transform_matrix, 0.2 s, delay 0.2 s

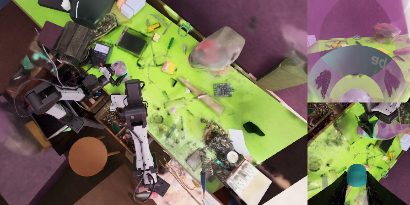R 302 5 617, 26 40 -88, 68 57 46, 29. L 402 186 437, 95 -29 -15, -29 -96 1, 81. Camera 198 -189 1506, 15 11 -98, 58 -82 0
right matrix: -0.690 0.675 0.260 0.302 0.713 0.574 0.403 0.005 0.123 0.463 -0.877 0.617; gripper: 0.029
left matrix: 0.142 -0.290 0.946 0.402 -0.036 -0.957 -0.288 0.186 0.989 0.007 -0.147 0.437; gripper: 0.081

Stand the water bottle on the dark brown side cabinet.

right matrix: -0.698 0.664 0.268 0.309 0.708 0.585 0.395 0.005 0.106 0.466 -0.879 0.610; gripper: 0.000
left matrix: 0.082 -0.285 0.955 0.394 -0.149 -0.951 -0.271 0.160 0.985 -0.120 -0.121 0.452; gripper: 0.041
